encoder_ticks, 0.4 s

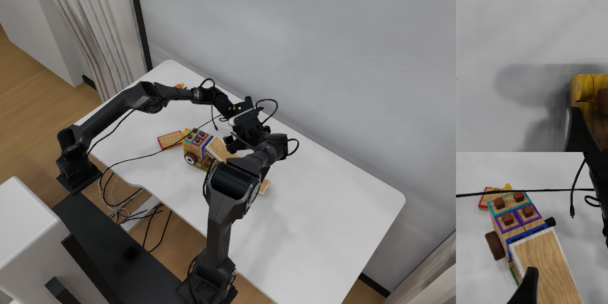R joints 8 99 -63 68 52 -107, 359 -71 268, 22 78 -59, 96 -28 0, 77. L joints -21 154 -123 -12 34 27, 558 53 29, 39 -32 -86, -64 -77 0, 31. Camera -242 -561 1182, 46 40 -79, 66 -75 0
2138,3175,1326,2825,2635,833,77,1804,3800,647,1906,2429,2357,31

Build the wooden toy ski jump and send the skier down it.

2138,3175,1326,2825,2635,833,77,1812,3657,741,1884,2515,2442,0
